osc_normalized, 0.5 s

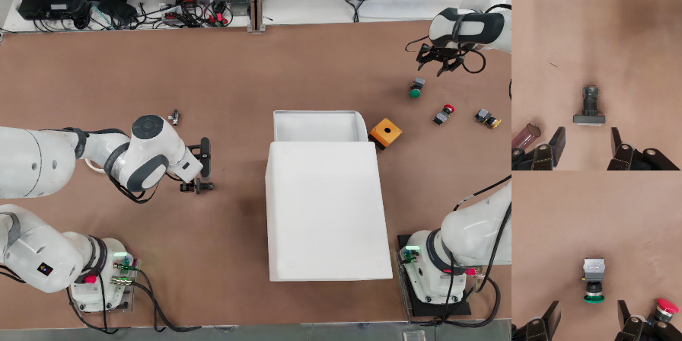R 628 -620 125, 2 -2 -100, -42 -91 1, 62. L 239 227 102, 0 -10 -99, -100 -5 0, 50. Camera -95 12 1038, 36 1 -93, -2 -100 -2

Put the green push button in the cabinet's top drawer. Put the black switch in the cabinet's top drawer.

[0.027, -0.042, -0.018, 0.000, 0.003, -0.009, -0.48, -0.001, -0.001, -0.005, 0.000, 0.000, 0.000, -0.18]
